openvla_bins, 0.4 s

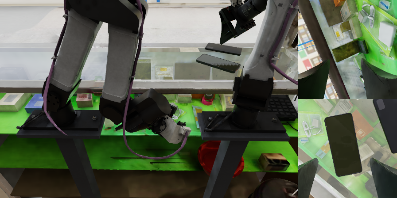R 305 -238 777, -44 25 86, 76 -42 50, 87. L 34 30 694, 57 -6 82, -32 90 29, 53. Camera 661, -1 -78 -62

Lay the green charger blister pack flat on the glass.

128 128 126 128 128 129 255 116 159 148 135 109 118 154
